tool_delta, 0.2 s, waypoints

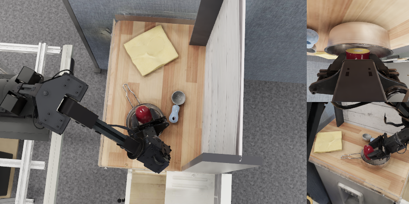R -24 918 165, -25 62 74, -94 5 -35, 40. Camera 959, 0 98 22, 100 0 0

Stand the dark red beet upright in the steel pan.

R509502503503495506487
